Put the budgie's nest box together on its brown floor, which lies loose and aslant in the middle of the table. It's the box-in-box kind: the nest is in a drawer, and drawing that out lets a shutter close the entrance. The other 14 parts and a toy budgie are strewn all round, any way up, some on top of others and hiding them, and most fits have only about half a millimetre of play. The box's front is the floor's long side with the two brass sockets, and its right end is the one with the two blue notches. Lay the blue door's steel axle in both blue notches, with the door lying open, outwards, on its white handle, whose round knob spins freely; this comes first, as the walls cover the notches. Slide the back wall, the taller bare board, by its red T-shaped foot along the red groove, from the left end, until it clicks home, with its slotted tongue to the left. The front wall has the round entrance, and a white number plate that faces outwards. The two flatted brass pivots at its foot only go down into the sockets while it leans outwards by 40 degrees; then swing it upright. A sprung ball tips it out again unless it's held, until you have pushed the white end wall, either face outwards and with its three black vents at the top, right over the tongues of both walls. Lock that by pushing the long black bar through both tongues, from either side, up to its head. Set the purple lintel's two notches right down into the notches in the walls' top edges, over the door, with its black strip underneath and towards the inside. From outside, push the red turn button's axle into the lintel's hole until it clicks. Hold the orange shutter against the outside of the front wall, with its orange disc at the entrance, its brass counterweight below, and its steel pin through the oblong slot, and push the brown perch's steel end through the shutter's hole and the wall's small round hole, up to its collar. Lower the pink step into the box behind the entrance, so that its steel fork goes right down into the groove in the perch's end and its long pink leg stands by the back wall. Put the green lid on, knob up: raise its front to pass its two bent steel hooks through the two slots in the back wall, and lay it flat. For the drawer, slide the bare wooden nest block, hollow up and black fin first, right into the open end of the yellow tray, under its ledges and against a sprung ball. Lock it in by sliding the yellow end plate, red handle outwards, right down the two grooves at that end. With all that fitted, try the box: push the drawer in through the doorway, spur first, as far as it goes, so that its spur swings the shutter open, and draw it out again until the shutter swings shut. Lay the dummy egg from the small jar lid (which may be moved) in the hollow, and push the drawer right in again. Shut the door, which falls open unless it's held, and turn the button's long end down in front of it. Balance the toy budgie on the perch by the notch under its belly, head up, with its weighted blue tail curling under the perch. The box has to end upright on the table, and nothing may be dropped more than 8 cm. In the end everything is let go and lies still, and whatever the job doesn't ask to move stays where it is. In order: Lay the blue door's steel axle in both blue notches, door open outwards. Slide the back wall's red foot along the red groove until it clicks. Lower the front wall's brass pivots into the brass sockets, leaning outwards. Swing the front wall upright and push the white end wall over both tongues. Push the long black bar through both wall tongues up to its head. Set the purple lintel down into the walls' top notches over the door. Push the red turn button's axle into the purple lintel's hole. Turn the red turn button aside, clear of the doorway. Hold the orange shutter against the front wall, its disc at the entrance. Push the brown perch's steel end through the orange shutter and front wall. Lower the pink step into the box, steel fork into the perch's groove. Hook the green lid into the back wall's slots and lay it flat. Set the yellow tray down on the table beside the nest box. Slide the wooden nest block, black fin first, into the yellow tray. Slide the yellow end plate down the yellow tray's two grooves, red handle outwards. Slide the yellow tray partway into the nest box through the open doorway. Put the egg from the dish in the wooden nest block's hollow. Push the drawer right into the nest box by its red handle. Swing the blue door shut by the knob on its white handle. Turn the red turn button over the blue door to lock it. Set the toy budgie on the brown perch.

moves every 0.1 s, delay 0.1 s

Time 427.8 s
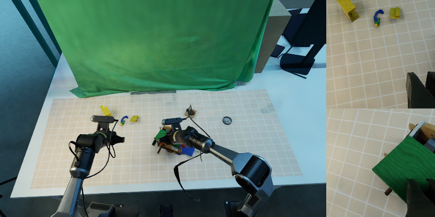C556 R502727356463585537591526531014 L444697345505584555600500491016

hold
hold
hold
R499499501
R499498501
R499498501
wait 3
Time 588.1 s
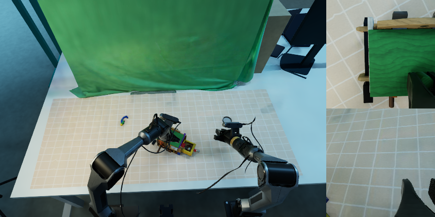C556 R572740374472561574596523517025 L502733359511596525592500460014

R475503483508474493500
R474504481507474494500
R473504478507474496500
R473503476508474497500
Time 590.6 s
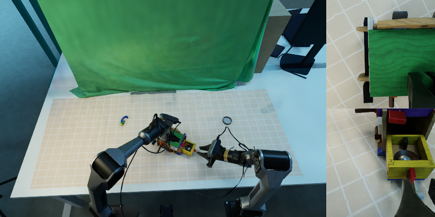C556 R544746348423550538544498590025 L502733359511596525592500460014

R498498498
hold
hold
hold
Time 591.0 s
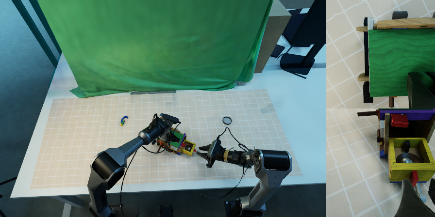C556 R543746347422549538543499590025 L502733359511596525592500460014

hold
R500505501
R499510501501501501500
R497511502
R495509503
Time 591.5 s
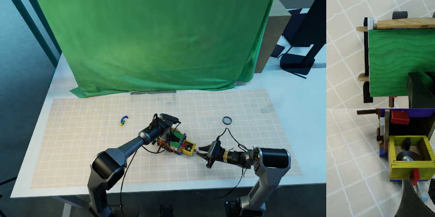C556 R543748347421548539544499590025 L502733359511596525592500460014

R494507504
R495505504
R495504505
R494503506
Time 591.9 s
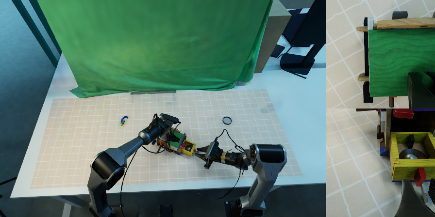C556 R541750348422548539544499590025 L502733359511596525592500460014

R494502507502501500500
R496501506
R499500505
R500499504
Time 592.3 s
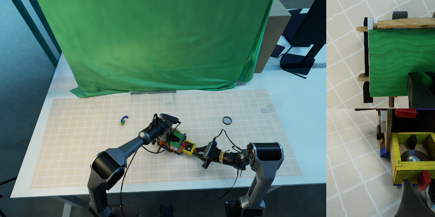C556 R539751348422548540545499589025 L502733359511596525592500460014

R500499503
R500499502
R500499503
R500499502
R500499502
hold
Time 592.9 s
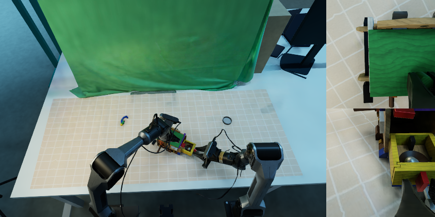C556 R539751349422548540545498589025 L502733359511596525592500460014

hold
hold
R500500500500500500475
R500500500499500500475
R500500500500500500490
